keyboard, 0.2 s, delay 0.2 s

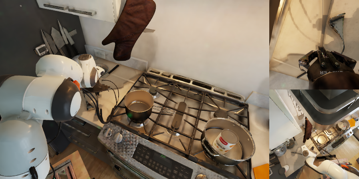R -272 752 728, -2 99 16, -98 1 -17, 14. Camera 788, 0 70 71, 100 1 0

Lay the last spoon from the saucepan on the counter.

> f5 x14
